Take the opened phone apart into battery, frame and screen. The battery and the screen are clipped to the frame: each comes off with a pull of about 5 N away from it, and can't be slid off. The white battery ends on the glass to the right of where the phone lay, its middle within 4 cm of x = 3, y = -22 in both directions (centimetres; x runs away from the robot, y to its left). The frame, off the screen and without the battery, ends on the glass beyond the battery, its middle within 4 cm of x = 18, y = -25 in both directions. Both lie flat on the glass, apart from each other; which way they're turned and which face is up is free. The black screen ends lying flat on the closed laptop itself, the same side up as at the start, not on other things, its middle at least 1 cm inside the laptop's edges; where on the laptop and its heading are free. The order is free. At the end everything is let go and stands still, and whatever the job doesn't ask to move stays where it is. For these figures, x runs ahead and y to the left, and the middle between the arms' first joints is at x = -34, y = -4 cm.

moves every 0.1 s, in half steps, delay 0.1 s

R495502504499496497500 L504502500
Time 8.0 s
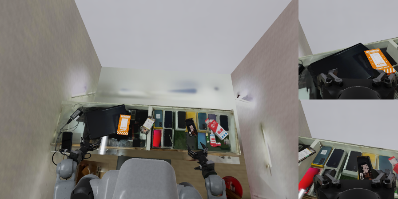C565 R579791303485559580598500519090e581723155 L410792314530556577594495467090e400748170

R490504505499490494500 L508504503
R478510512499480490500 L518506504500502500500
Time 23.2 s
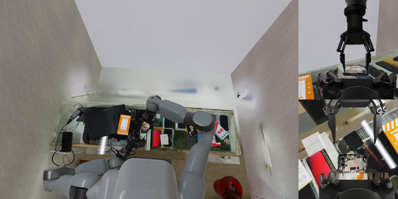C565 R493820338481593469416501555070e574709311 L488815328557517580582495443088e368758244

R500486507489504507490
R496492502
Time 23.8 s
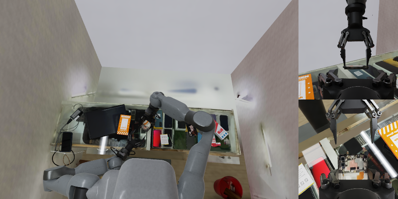C565 R494818339478591464417502556070e574709311 L488815328557517580582495443088e368758244

R496498502
R496498502
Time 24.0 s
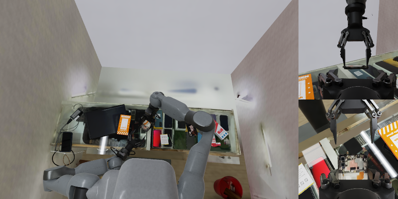C565 R494818339478591464417502556070e574709311 L488815328557517580582495443088e368758244

hold
hold
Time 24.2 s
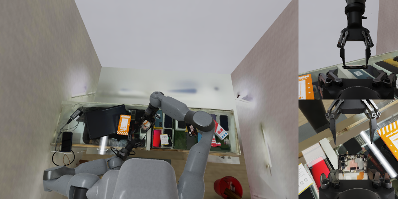C565 R493818339478591465417502556070e574709311 L488815328557517580582495443088e368758244

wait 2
L508506510503498499500
L513512520
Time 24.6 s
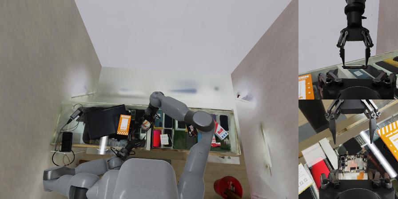C565 R493818339478591465417502556070e574709311 L489815328557516581582495443088e370759245

L519522533500500500495
L522526544500500500495
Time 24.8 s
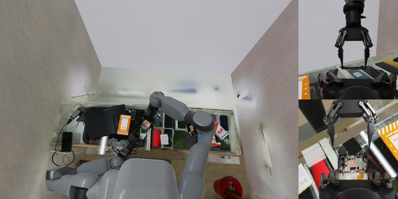C565 R493818339478591465417502556070e574709311 L491817331557516580582494443088e372761246

L516520538502498501493
L508516526501498503495
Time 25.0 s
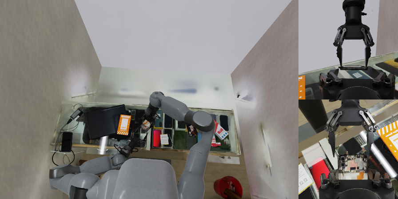C565 R493818339478591465417502556070e574709311 L494819335557515581582494443083e374764247

L502510513
L499504506
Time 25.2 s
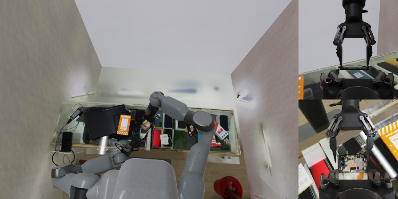C565 R493818339478591465417502556070e574709311 L494819336557515581582495443081e376765248

L498504503
L498504503
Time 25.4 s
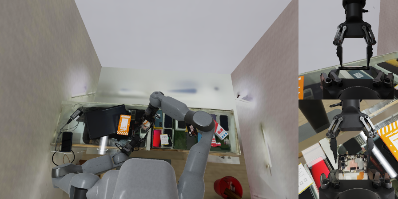C565 R493818339478591465417502556070e574709311 L494820336557515581582495443081e376765248

hold
hold
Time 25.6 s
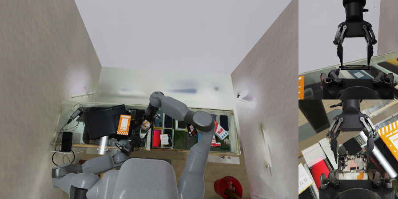C565 R493818339478591465417502556070e574709311 L494820336557516581582495443081e376765248

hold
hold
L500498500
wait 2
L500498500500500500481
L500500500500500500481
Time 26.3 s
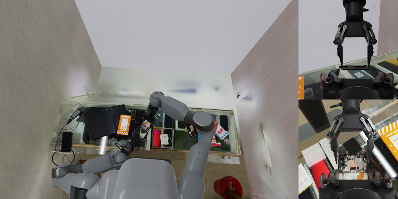C565 R493818339478591465417502556070e574709311 L494820336557516581582495443075e376765248

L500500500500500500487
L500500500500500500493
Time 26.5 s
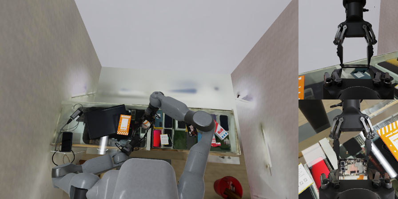C565 R493818339478591465417502556069e574709311 L494820337557516581582495443066e376765248

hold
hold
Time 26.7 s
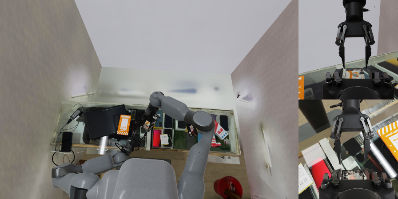C565 R493818339478591465417502556055e574709311 L494820337557516581582495443062e376765248

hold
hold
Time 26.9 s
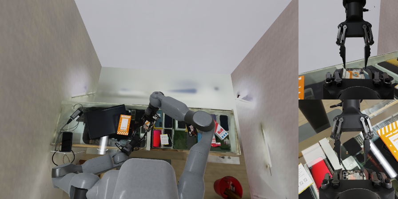C565 R493818339478591465417501556054e574709311 L494820337557516581582495443062e376765248

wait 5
R503504502504500498500 L496490495500500500513
R504508505508500495500 L492480490500500500513
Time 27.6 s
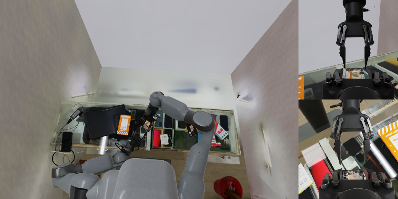C565 R493818340478591466417501556054e574709311 L494819336557516581582495443066e375764248

R508518510515500491509 L491476485500500500524
R512526515520500487509 L492476483500500500517
